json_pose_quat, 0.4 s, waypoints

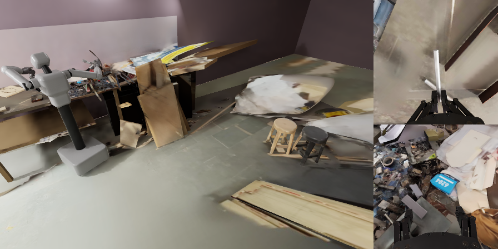R 359 -543 144, 72 40 -57, 48 -88 -1, 72. L 467 41 46, -1 0 -100, -41 91 1, 7. Camera -2399 723 1097, 49 -66 -57, -80 -60 0
{"right": {"position": [0.359, -0.543, 0.144], "rotation": [0.122, -0.858, -0.217, -0.450], "gripper": 0.072}, "left": {"position": [0.467, 0.041, 0.046], "rotation": [0.005, 0.210, -0.978, -0.003], "gripper": 0.007}}

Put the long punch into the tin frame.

{"left": {"position": [0.426, 0.058, 0.048], "rotation": [0.001, 0.064, -0.998, -0.004], "gripper": 0.000}}
